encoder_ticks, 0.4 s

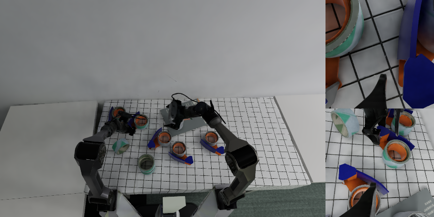R joints 20 102 -81 49 49 -93, 371 -11 229, 24 71 -66, 97 -12 23, 97. L joints -8 108 -57 -23 21 37, 393 228 40, 38 -17 -91, -39 -92 1, 72. Camera -95 20 1066, 52 -1 -85, -1 -100 0
2276,3213,1129,2605,2605,992,97,1963,3278,1401,1782,2287,2468,72

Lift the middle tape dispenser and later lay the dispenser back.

2276,3213,1129,2605,2605,992,98,1963,3278,1402,1787,2290,2468,72
